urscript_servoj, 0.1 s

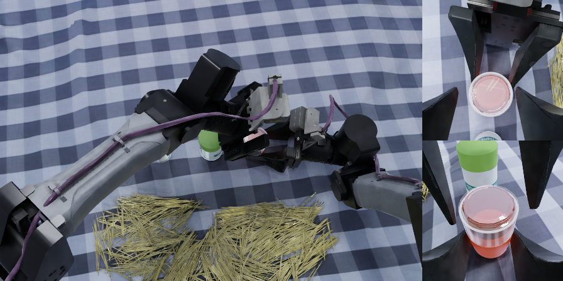R joints 20 134 66 63 -65 -4, 417 -57 28, 9 99 -4, 100 -9 -1, 44. L joints -37 136 119 -30 35 31, 422 -53 75, 10 -79 -60, -99 -13 1, 68. Camera 155 12 757, 34 3 -94, 7 -100 -1
servoj([0.3452, 2.3409, 1.1603, 1.0918, -1.1283, -0.0698]) # right
rq_move(125) # right
servoj([-0.6515, 2.3717, 2.0700, -0.5200, 0.6062, 0.5393]) # left
rq_move(55) # left

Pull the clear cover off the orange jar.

rq_move(144) # right
servoj([-0.6537, 2.3472, 2.0306, -0.5050, 0.6053, 0.5220]) # left
rq_move(57) # left
